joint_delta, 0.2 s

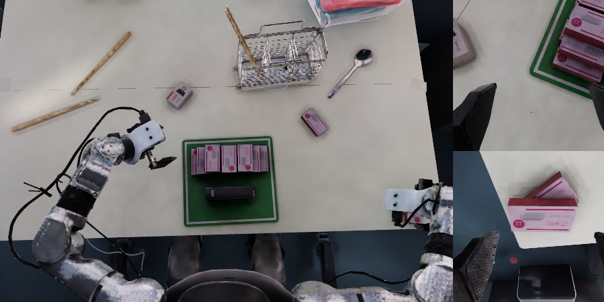R joints -26 -96 48 32 -1 -16 65, 178 -457 70, -3 -24 -97, 99 -14 1, 79. L joints -62 71 -61 9 -51 25 -49, 333 141 89, 29 -64 -71, -91 -41 0, 78. Camera 149 7 863, 21 -1 -98, -1 -100 1

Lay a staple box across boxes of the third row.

R504499504509495501500501 L500500500500500500500501
